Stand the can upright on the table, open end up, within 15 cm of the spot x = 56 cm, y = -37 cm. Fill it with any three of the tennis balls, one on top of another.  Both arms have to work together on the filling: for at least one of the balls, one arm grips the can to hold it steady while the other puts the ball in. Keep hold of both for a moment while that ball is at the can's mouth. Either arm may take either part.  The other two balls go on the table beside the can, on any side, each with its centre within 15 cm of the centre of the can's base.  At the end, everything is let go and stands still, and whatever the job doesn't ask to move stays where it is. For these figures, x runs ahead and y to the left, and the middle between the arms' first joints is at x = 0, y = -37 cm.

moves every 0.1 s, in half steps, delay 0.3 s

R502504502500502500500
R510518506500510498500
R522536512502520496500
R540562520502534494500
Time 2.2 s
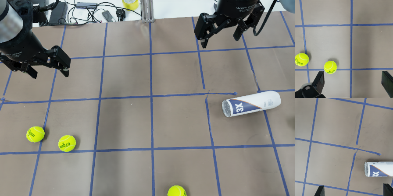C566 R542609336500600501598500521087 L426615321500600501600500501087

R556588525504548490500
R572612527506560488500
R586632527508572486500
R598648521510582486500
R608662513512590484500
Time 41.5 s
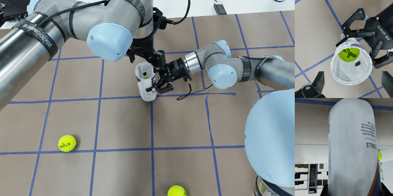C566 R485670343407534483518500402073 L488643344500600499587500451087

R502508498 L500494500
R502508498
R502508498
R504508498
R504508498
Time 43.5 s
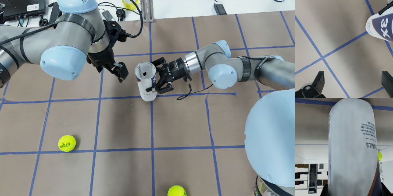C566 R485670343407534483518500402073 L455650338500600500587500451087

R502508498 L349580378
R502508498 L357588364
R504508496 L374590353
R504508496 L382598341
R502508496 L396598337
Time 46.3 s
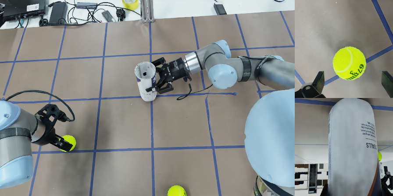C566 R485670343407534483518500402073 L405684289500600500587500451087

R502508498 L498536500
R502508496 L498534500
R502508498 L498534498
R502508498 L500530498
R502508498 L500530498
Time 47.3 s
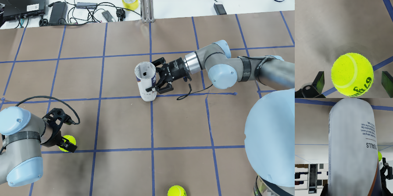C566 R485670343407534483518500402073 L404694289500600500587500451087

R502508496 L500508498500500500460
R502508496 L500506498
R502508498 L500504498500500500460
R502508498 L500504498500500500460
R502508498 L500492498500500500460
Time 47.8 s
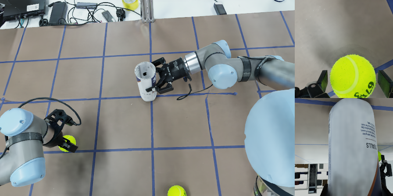C566 R485670343407534483518500402073 L404697289500600500587500451072

R502508498 L500478498500500500460
R502508498 L500466498
R502508496 L498456500
R502508496 L498462502
R502508496 L498472502
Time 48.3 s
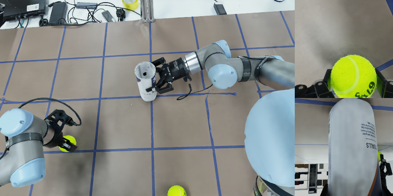C566 R485670343407534483518500402073 L405696289501600500587499451066

R502508496 L498482502
R502508496 L498490502
R502508496 L498494502
R502508496
R502508498
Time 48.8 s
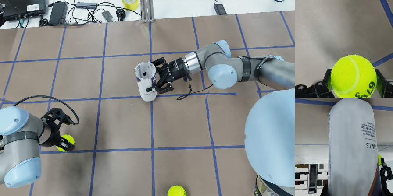C566 R485670343407534483518500402073 L405692289501600500587500451066

R502508498
R502508498
R502508498
R502508496
R502508496
R502508496
R502508496
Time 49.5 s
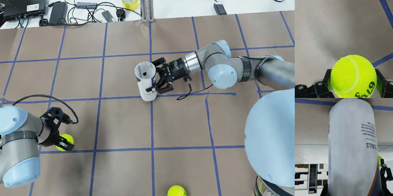C566 R485670343407534483518500402073 L404691289500600500587500451066

R502508496
R502508496 L502498506
R502508496 L508486524
R502508496 L515470552
R502508498 L529448586
R502508496 L547426616
R502508498 L570406645
R502506496 L598386665
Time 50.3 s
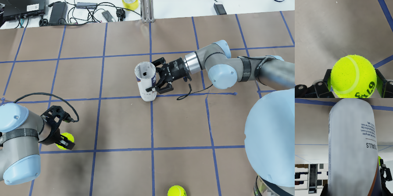C566 R485670343407534483518500402073 L405690291500600500587500451066

R502506496 L628368677
R502506496 L609394639
R502508496 L631384637
R502508496 L657376632
R502508496 L689360632
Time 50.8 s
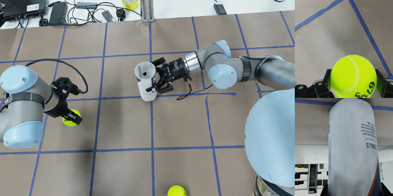C566 R485670343407534483518500402073 L416676313500600500587500451066

R502508496 L657386600
R502506496 L677380590
R502506496 L691376574
R502506496 L711368562
R502506496 L670396542
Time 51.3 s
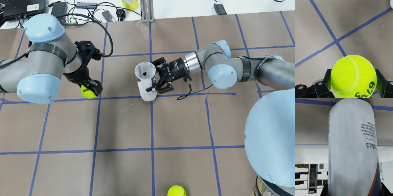C566 R485670343407534483518500402073 L439658332500600500587500451066

R502508496 L672398528
R502508496 L664404514
R502508496 L658408506
R502506496 L642418499
R502506498 L610438495
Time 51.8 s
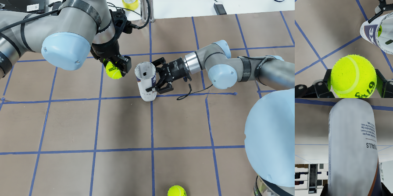C566 R485670343407534483518500402073 L466641341500600500587500451066

R502506496 L572458495
R502506496 L542474496
R502506496 L522486498
R502508496 L512492498
R502508496 L506496500
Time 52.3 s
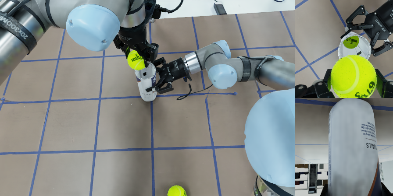C566 R485670343407534483518500402073 L485631341500600500587500451066

R502506496 L504496500
R502506496
R502506498
R502506496
R502506496
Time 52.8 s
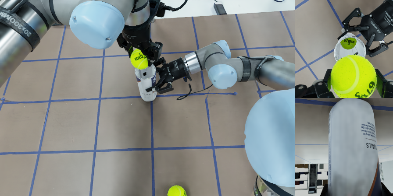C566 R485670343407534483518500402073 L487630341500600500587500451066

R502506496
R502506496
R502506498
R502506498
R502506498 L502510504
R502506496 L504520506
R502506496 L504530510
R502506496 L506538510
R502506496 L506542510
R502506496 L506542510
R502506496 L506544508
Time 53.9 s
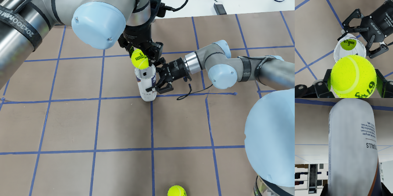C566 R485670343407534483518500402073 L487631342500600500587500451066

R502506496 L504544506
R502506496 L504544504
R502506496 L502544504
R502506498 L502534502
R502506498 L502534500
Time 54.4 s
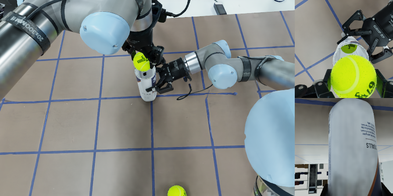C566 R485670343407534483518500402073 L488637343500600500587500451066

R502506498 L500532500
R502506496 L500530500
R502506496 L500528500
R502506496 L500528500
R502506496 L500520500
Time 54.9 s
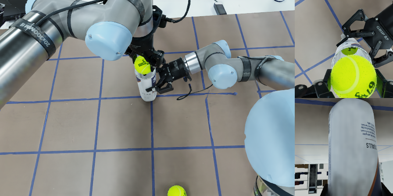C566 R485670343407534483518500402073 L488642344500600500587500451066

R502506498 L500518498
R502506496 L500514498
R502506498 L500510498500500500522
R502506498 L500508500500500500522
R502506496 L500506500500500500522
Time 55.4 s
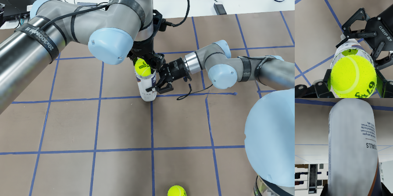C566 R485670343407534483518500402073 L488646344500600500587500451066

R502506496 L500504500500500500522
R502506496 L500492500500500500522
R502506496 L500478500500500500508
R502506498 L500466500
R502506498 L500454500
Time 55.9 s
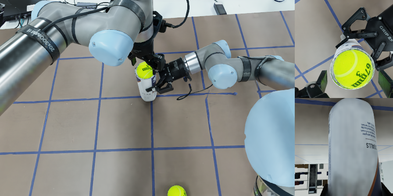C566 R485670343407534483518500402073 L488647344500600500587500451084

R502506498 L500460500
R502506498 L500468500
R502506498 L500478500
R502506496 L502484500
R502506496 L502490500
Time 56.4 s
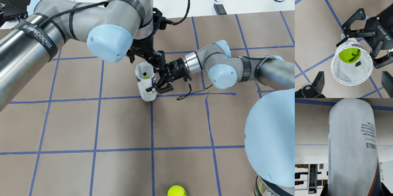C566 R485670343407534483518500402073 L488643344500600500587500451087

R502506496 L502494500
R502506498
R502506498
R502506498
R502506496
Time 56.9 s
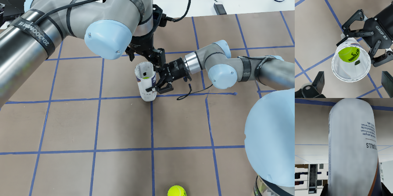C566 R485670343407534483518500402073 L488641344500600500587500451087

R502506496
R502506496
R502506498
R502506498
R502506498
R502506496
R502506496
R502506496
R502506498 L466504512
R502506498 L382508537
R502506498 L269516560
R502506498 L285510554
R502506496 L205518551
R502506496 L272512534
R502506496 L220518519
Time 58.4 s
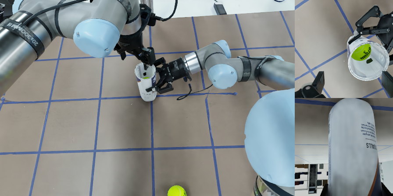C566 R485670343407534483518500402073 L476642347500600500587500451087

R502506498 L288514508
R502506498 L266516494
R502506498 L298514486
R502506498 L348510486
R502506496 L402504489
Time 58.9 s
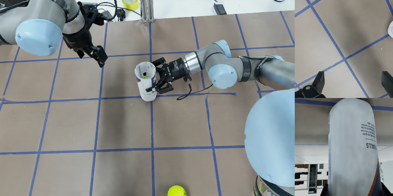C566 R485670343407534483518500402073 L438645353500600500587500451087

R502506496 L446502493
R502506496 L474498498
R502506498 L488498500
R502506498 L494496500
R502506498 L498496500
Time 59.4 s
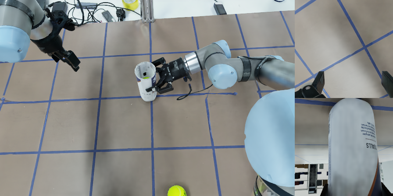C566 R485670343407534483518500402073 L417647351500600500587500451087

R502506498
R502506496
R502506496
R502506496
R502506498
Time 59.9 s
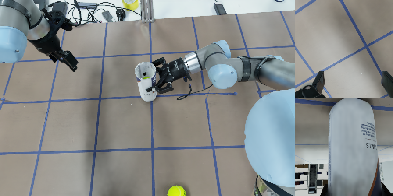C566 R485670343407534483518500402073 L416647351500600500587500451087

R502506498
R502506498
R502502498500500500514
R502498496500500500514
R502498496500500500514
R502498498500500500514
R510488500500500500512
R518478502
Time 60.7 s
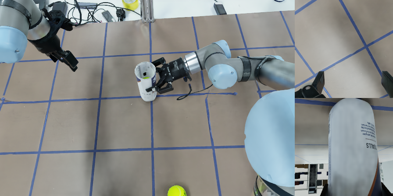C566 R485670343408534483518500402074 L416647351500600500587500451087

R526470504
R530466506
R534464508
R534462508
R536460508
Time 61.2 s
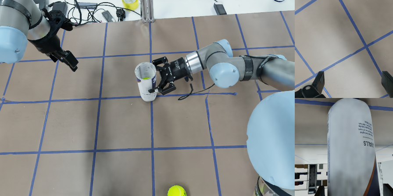C566 R487669343408534483518500402087 L416647351500600500587500451087

R536460508
R536460508
R536460506
R536460506
R536460506
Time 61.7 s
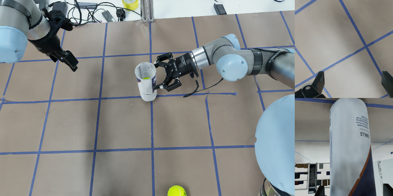C566 R491663344408534483518500402087 L416647351500600500587500451087

R526468506
R518476504
R512486504
R506490502
R504494502
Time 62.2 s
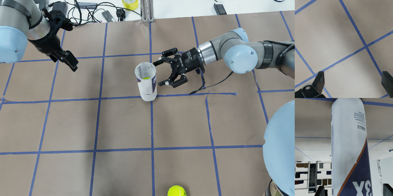C566 R496658345408534483518500402087 L416647351500600500587500451087

R504494502
R502496502
hold
hold
hold
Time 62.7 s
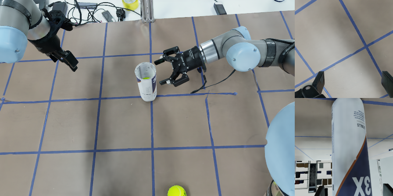C566 R497657345408534483518500402087 L416647351500600500587500451087

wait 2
R510504500500500498500
R538514502498502492500
R584528503498508482500
R640546503496512468500
R698564500494520454500
R756580495491528442500
R712566492493524452500
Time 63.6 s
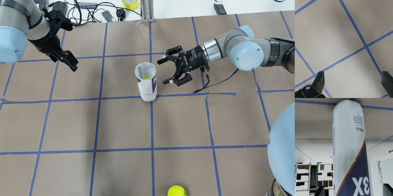C566 R502658345409537484517499401087 L416647351500600500587500451087

R750574483489532444500
R786580469487540436500
R734564470489534448500
R779568453485544438500
R706550460488534454500
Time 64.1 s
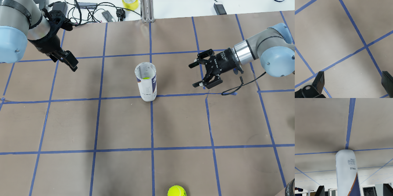C566 R534668345420559493503493400087 L416647351500600500587500451087

R753554439483544444500
R793554413479554434500
R743542423483546446500
R773538397479556438500
R699526418484542456500
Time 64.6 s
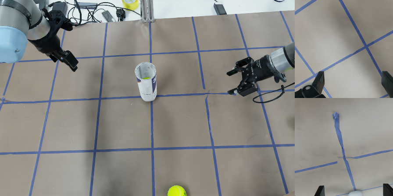C566 R572677339440580503480489403087 L416647351500600500587500451087

R723522394483550448500
R735514372479556444500
R689510392482546456500
R693504376482550454500
R677498374482550456500
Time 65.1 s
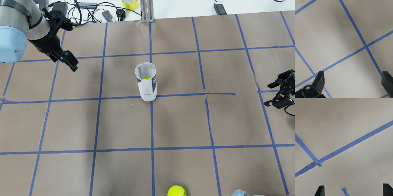C566 R610683326467594507453490413087 L416647351500600500587500451087

R659496378484546460500
R625494399486538468500
R583496429490526478500
R546498456494516488500
R524498476496508494500
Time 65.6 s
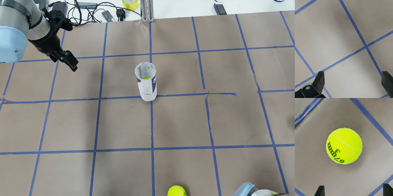C566 R639683308492600503430497429087 L416647351500600500587500451087

R510500488
R504500494
R502502496
hold
hold
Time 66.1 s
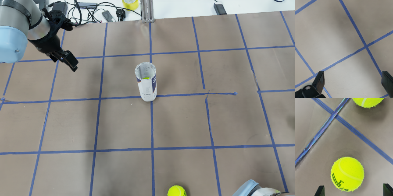C566 R647683301500600500424500435087 L416647351500600500587500451087

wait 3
R502512502
R506522506
R508532508
R510538508
R508544506
R508544506
R504536504
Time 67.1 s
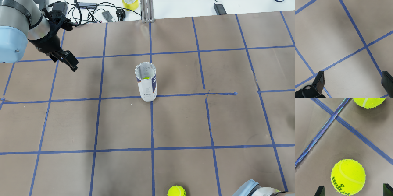C566 R647685301500600500424500435087 L416647351500600500587500451087

R504534502
R502532502
R500530500
R500530500
R500528500
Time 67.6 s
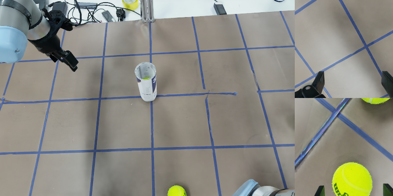C566 R648691302500600500424500435087 L416647351500600500587500451087

R500528500
R500522502
R500516502500500500460
R500510502500500500460
R500506502500500500460
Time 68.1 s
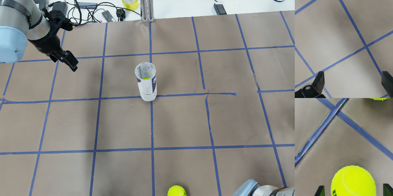C566 R648695302500600500424500435087 L416647351500600500587500451087

R500504500
R500504500500500500460
R500502500500500500460
R500490500500500500460
R500478500500500500460
